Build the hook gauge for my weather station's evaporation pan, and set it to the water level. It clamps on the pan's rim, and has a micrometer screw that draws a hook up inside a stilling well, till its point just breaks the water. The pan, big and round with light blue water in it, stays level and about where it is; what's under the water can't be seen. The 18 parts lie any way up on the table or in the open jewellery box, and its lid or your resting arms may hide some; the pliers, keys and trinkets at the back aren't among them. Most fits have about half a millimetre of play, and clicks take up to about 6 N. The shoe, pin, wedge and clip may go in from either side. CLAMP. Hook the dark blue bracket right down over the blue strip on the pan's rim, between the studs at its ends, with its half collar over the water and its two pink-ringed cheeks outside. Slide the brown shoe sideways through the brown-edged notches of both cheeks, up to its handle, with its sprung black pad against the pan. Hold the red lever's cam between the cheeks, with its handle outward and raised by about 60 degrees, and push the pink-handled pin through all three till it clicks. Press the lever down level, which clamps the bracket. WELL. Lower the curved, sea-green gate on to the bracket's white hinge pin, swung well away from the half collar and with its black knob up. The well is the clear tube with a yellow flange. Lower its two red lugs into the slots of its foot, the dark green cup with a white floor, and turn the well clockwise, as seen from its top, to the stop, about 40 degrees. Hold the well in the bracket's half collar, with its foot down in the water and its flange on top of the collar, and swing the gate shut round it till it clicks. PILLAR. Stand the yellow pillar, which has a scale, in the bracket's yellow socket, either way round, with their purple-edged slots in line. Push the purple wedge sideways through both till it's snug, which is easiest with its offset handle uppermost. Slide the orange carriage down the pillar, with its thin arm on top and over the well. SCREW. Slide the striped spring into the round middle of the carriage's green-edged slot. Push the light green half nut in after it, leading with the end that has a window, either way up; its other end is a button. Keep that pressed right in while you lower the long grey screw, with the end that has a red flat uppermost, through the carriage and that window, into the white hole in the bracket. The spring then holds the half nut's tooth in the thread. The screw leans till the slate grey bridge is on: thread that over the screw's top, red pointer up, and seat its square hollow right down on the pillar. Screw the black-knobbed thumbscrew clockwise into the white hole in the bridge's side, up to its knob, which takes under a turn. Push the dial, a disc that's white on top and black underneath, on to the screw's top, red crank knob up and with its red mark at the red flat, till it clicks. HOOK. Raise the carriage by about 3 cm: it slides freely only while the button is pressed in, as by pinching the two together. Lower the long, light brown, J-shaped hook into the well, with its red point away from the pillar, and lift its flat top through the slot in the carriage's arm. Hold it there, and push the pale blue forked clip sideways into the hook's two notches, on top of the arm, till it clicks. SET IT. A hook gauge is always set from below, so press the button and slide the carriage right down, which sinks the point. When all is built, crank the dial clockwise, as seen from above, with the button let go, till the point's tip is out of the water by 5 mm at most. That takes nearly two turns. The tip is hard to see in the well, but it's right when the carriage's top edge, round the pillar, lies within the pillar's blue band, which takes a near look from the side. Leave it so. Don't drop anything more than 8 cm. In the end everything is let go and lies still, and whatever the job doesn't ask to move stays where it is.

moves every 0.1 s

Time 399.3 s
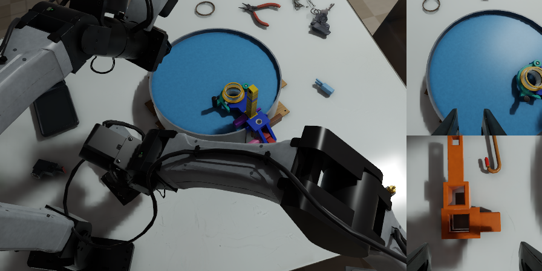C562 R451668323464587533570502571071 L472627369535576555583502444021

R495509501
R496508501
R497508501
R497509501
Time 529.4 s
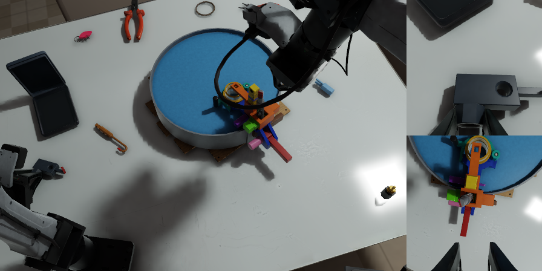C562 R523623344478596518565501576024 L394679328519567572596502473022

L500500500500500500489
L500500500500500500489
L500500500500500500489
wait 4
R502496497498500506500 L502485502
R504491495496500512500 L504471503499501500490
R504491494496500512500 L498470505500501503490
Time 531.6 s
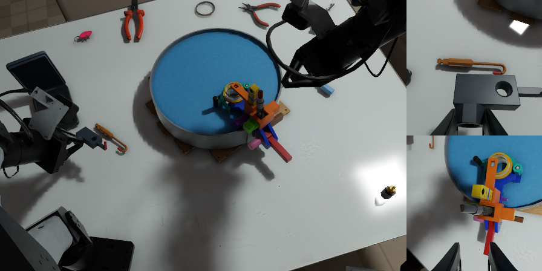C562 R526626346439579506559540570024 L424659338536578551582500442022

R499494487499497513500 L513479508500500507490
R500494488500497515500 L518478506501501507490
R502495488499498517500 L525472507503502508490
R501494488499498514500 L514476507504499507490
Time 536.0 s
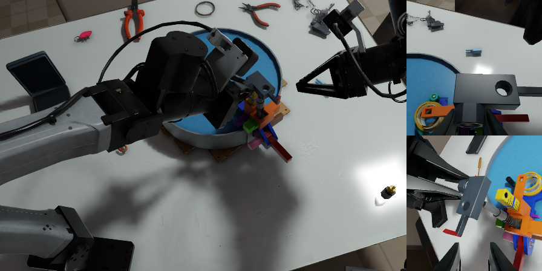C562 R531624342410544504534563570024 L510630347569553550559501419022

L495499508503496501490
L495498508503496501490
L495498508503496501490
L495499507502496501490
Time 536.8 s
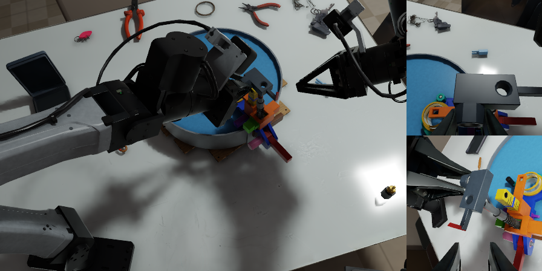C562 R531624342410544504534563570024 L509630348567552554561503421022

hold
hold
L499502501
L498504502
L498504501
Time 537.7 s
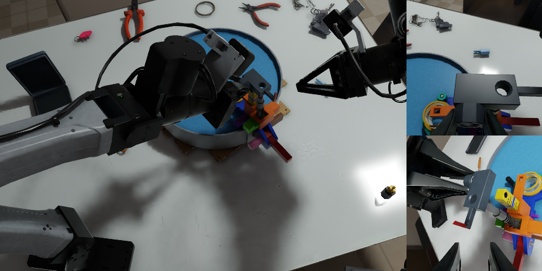C562 R531625342410544504534563570024 L508632349567551554562503422022

L499505502
L499505502
L499503502
L499503502
L499503502
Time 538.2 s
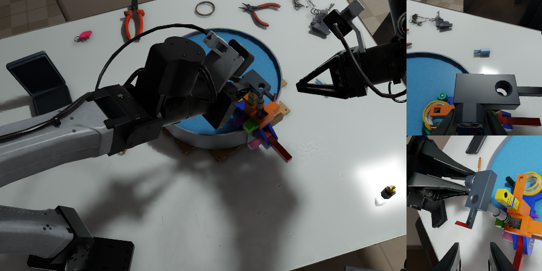C562 R531625342410544504534563570024 L508632349567551555562503422022

L499503502
L500502501
hold
hold
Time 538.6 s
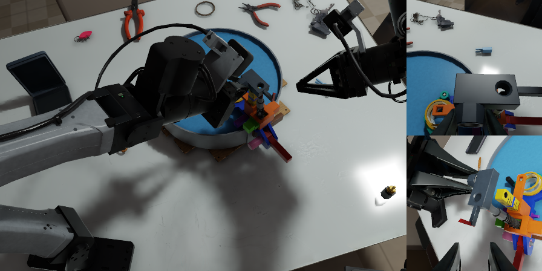C562 R531625342410544504534563570024 L507633350566551555562503422022

hold
hold
hold
hold
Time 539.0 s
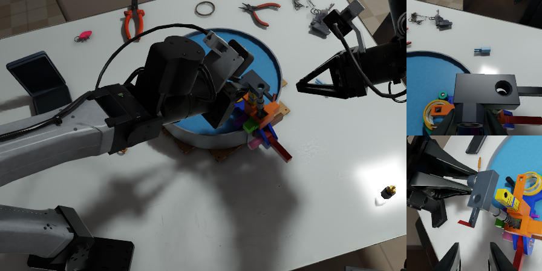C562 R531625342410544504534563570024 L508633349567552554561503421022

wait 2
L500501500
L500501500499500499490
L501503499
L501504498
L501506498
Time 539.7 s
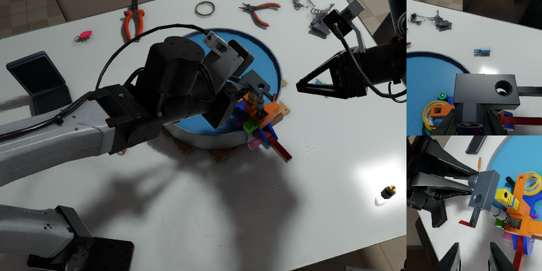C562 R531625342410544504534563570024 L508633350567551554561503421022

L501506497
L501506497
L500505497
L501504497
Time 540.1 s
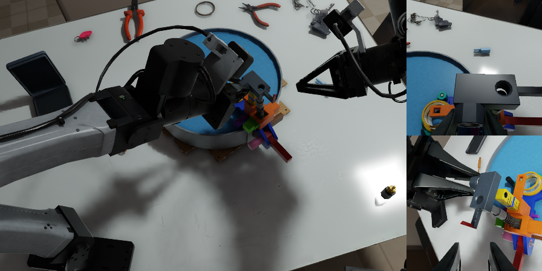C562 R531625342410544504534563570024 L508634350567551554561503421022

L501503497
L501503497
L501503497
L500503498
L499503499
L499503499
hold
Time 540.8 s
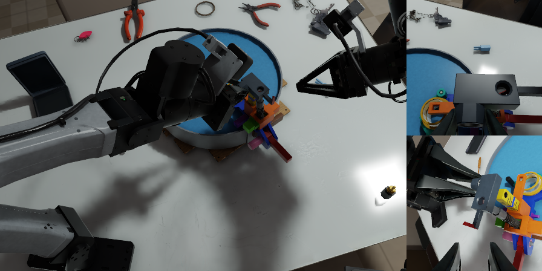C562 R531625342410544504534563570024 L508635349567552554562502421022

hold
hold
L502500500
L504501500500501500490
L506502500
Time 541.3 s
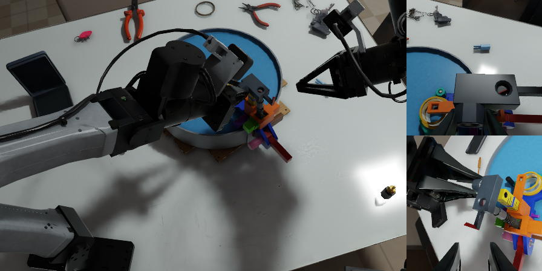C562 R531625342410544504534563570024 L508636349567552553562502421022

L508501500
L507499500
L505497500
L504495501
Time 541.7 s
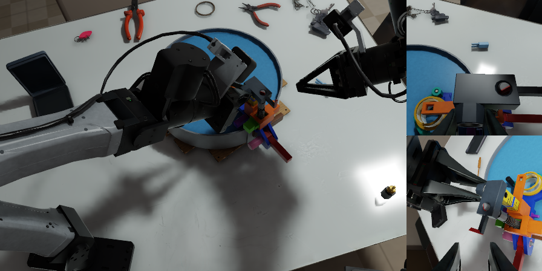C562 R531625342410544504534563570024 L509637349567553552561501421022

L504494500
L503494500
L503494501
L503494501
L503495501
L502495501
L501495502
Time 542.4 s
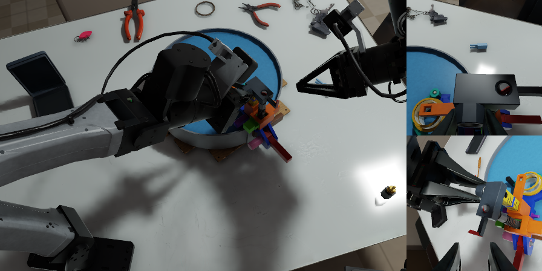C562 R531625342410544504534563570024 L510637349567553552561501420022

L501496502
L501496502
L501496502
L501496502
L501496502
L501496501
L500497501
hold
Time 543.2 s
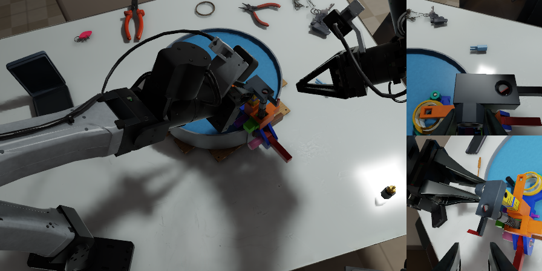C562 R531625342410544504534563570024 L510636349568552552561501421022

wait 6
L499501501
L499503502501500500490
L499504501
L499507500
L498510499
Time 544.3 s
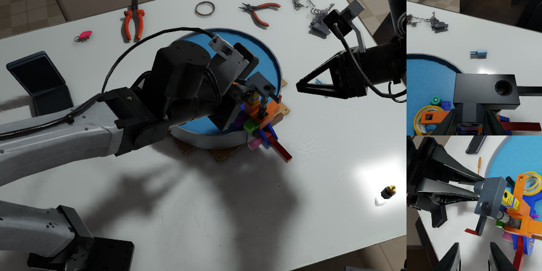C562 R531625342410544504534563570024 L511635350569550553561501421022

L498511498
L497511498
L497512498
L497512498
L497512498
L497512498
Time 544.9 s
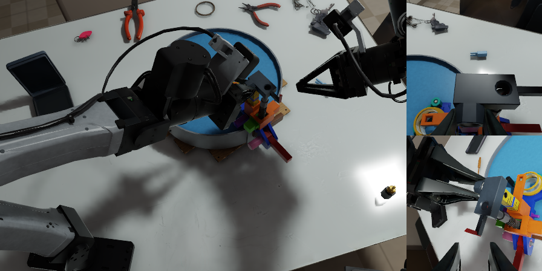C562 R531625342410544504534563570024 L511635350569549553561501421022

L497511497
L497511497499500503490
L497509498
L498505499
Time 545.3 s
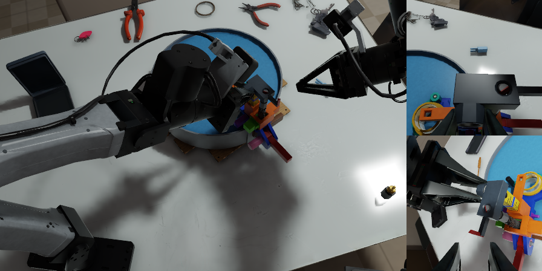C562 R531625342410544504534563570024 L510637349568551553560502420022

L499502499
hold
hold
L499501500
L499502500
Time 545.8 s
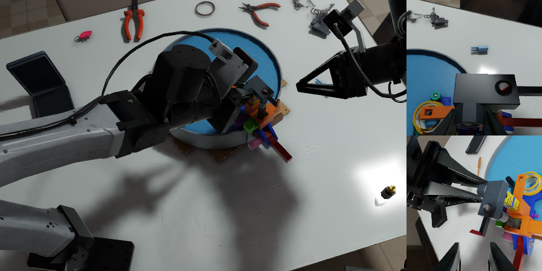C562 R531625342410544504534563570024 L510637349568551553561502421022

L499503500
L500503501
L500504501
L500504501
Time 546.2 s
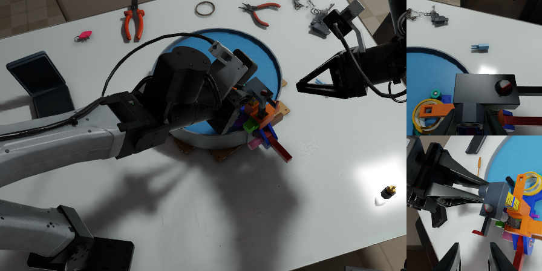C562 R531625342410544504534563570024 L510638349567551553561502421022

L500503500
L500502500
L500502500
L500502500
L500502500
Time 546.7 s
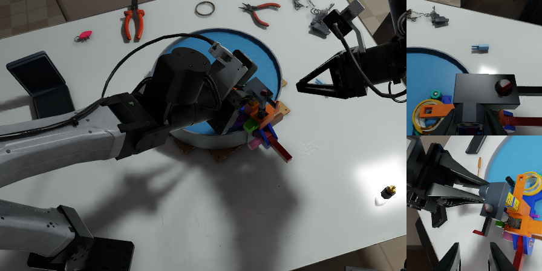C562 R531625342410544504534563570024 L510639349567551553561503421022

L500502500
L500502500
hold
hold
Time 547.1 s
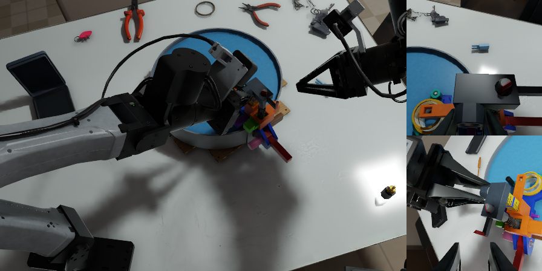C562 R531625342410544504534563570024 L510639349567551554561503421022

hold
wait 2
L500502500499500501490
L500504500
L500506500
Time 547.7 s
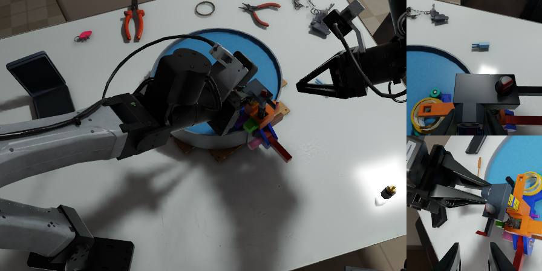C562 R531625342410544504534563570024 L510640349567552553561503421022

L499507499
L500505499
L500503499
L500503499
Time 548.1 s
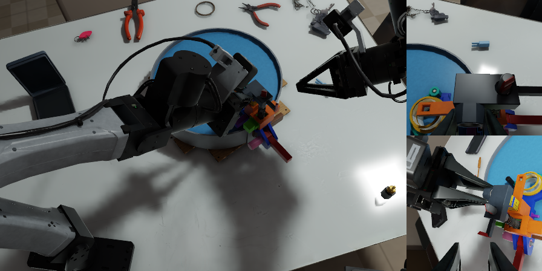C562 R531625342410544504534563570024 L510641349567552553561503421022

L500503500
L500503500
L500503499
L499503499
L500503499
L500503499
L499502499
L499502500
L500502500
L500502500
L500502499499500501514
L500502500499500501509
L500501500499500501505
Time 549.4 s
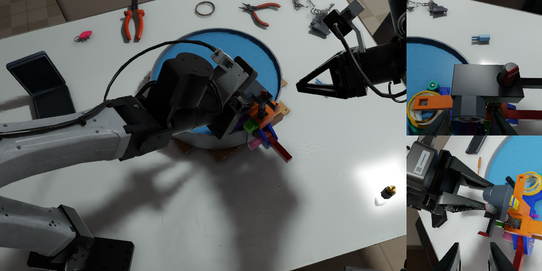C562 R531625342410544504534563570024 L509644349566554552561503421031

L501493501
L501491501
L502490501
L502491501
L502490501502500498500
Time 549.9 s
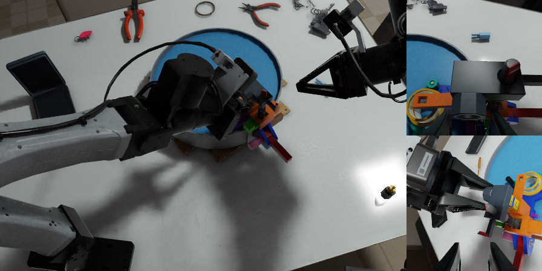C562 R531625342410544504534563570024 L509644349565555552561503421031

L502490501502500498500
L502490501502500498500
L502491501
L502493501
L502495501
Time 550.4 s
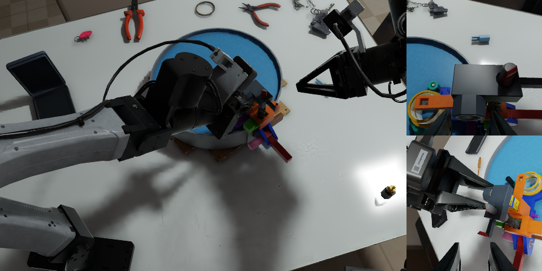C562 R531625342410544504534563570024 L509643349566554552561503421031

L502495501
L502497501
L501498501
hold
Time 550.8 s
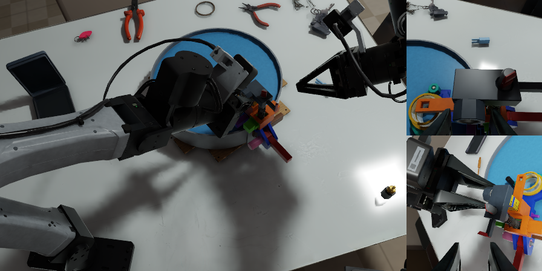C562 R531625342410544504534563570024 L509642349566553553561503421031

hold
R511509497502503494500 L490491492
R521519494504505488500 L480483485
R521518494505505488500 L481484486
R525517493508504485500 L485490489497499494500
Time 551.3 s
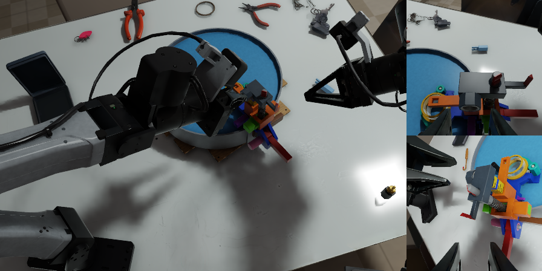C562 R536630341415551508543561567024 L506632346568549554561503421031

R529520491509504483500 L486503491491497492500
R525517492508503485500 L487512491489497493500
R526519490508503484500 L492515493487497490500
R529521488508503482500 L496516496485498488500
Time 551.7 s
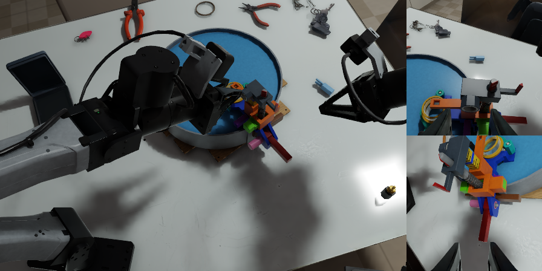C562 R542636338422561513552552568024 L503628345572543555563495422031

R526518489507502484500 L496518496485498490500
R528519489507502483500 L497517495484499489500
R531522486506502481500 L498515495483499487500
R528520487505501483500 L497516496484499489500
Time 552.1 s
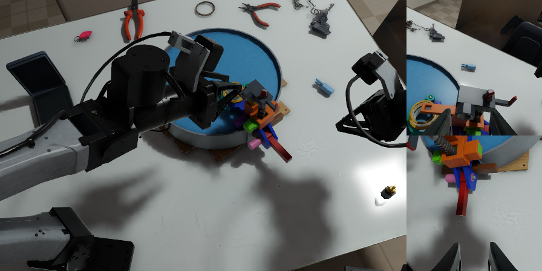C562 R552644333435573519563540567024 L504627346577536553563476426031

R529519486505501482500 L498517495483500488500
R531522483504501481500 L498516496482500487500
R529519484504500482500 L498518495483500489500
R530519484503500481500 L498519495482501489500
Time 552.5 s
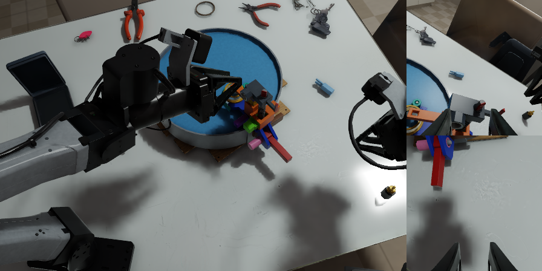C562 R560650328447582521570528566024 L504624347581528551558460429031

R532521481502500481500 L497520495481501488500
R529519482501500482500 L497521496482502490500
R530519480501499481500 L497523495480503490500
R531520478500498480500 L498522495480503489500
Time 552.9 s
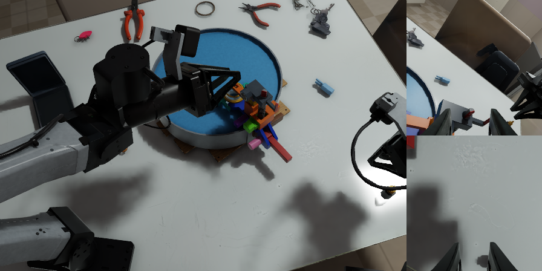C562 R568657321461590520574517565024 L503621348585520548550445433031

R529518479500499482500 L498523495480503491500
R530518478499498481500 L497524494479504490500
R531519475498498481500 L496522495478505489500
R527516479498498483500 L496524494480504492500
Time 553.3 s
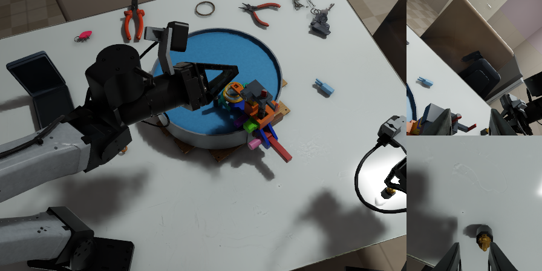C562 R575662314474595518576508564024 L503619348588513545541433438031

R518509488499498488500 L496524493478506491500
R511503495500498492500 L495522492477507488500
R507501498501499495500 L493522492474508487500
R505500499501499496500 L493524489472510487500
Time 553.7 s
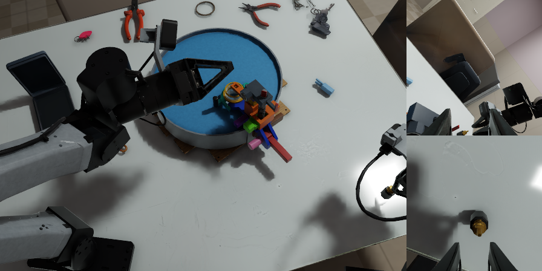C562 R578665311482597516576503565024 L501617348592502539524419447031

R504500499501499497500 L491523487471512487500
R504500499501499497500 L490523486470513488500
R503500499 L489525484469514490500
R502500500 L489524482469515490500
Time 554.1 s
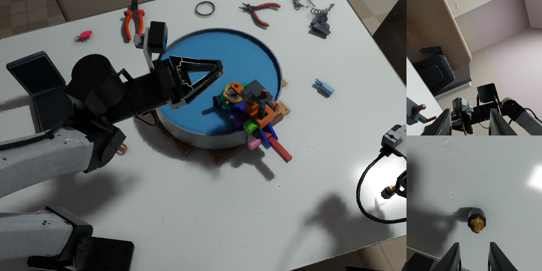C562 R579664311484597517575501566024 L499616346595493532507409459031

L488525480469516492500
L489527481469516495500
L491527482472514497500
L492526484476512499500
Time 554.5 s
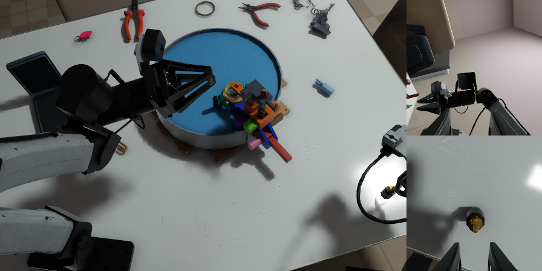C562 R580664311485597517575500566024 L495616342597486520491403478031

L492525486479510500500
L492524487481509501500
L493524487481508501500
L492524488482508501500
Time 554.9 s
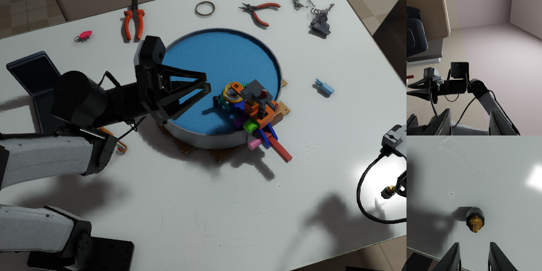C562 R580664311485597517575500566024 L493616339598485514486402488031

L493523490483507502500
L495523493485505503500
L497521494488503503500
L498520495490502503500
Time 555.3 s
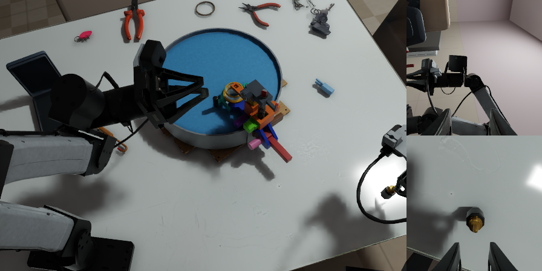C562 R580664311485597517575500566024 L492617337598485511486401494031

L497519496491501503500
L497519496492501503500
L498515498493501502500
L499510499496501501500
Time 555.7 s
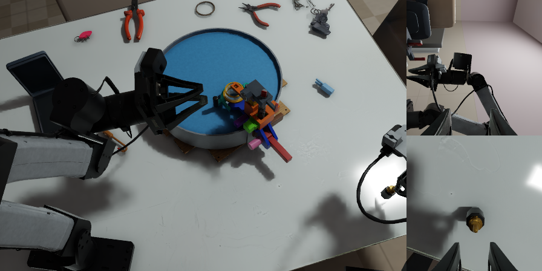C562 R580664311485597517575500566024 L492622336599488511488401501031

L500505499
hold
hold
hold
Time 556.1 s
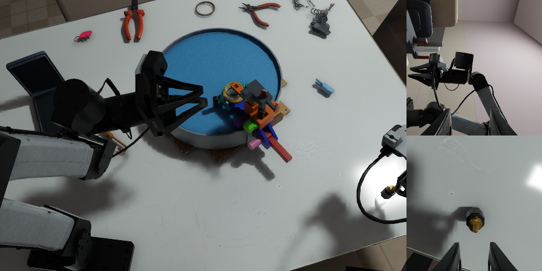C562 R580664311485597517575500566024 L492622336599488511488401502031

R498507502500500501507
R497513503501501501507
R496516501
R495515499
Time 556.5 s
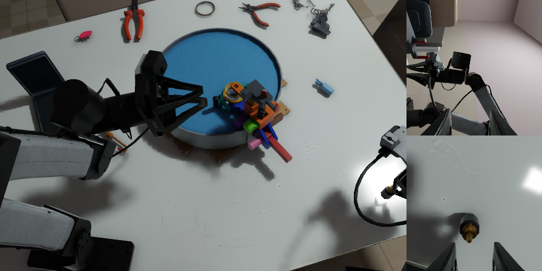C562 R580668313486597520576498565030 L492622336599488511488401502031

R495511499497501502500
R495510499
R494510499
R494511499
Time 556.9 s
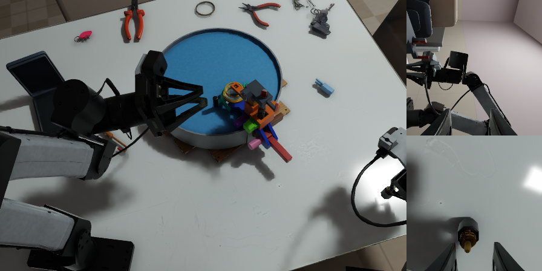C562 R580670313485597520577498564030 L492622336599488511488401502031

R494511499
R494510499
R494507498
R495505498
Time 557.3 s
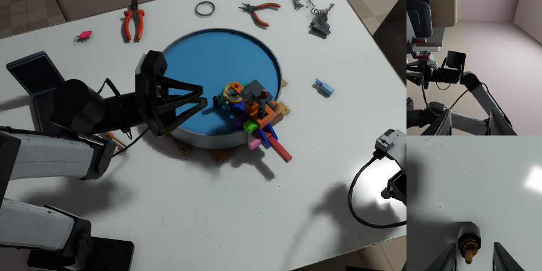C562 R579672314485597520577499564030 L492622336599488511488401502031

R496504498
R496504498
R496503498
R496503498
R497502498
